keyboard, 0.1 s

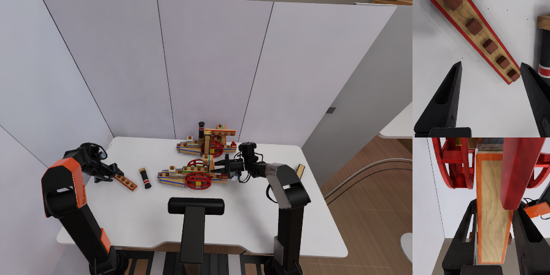R 54 679 459, -97 24 2, -2 -1 -100, 31. L -406 742 436, 24 93 27, 89 -32 32, 58. Camera 808, 3 72 70, 100 -4 0

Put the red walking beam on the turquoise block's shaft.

R> x31 L> d1 r1 w1 k2 q3
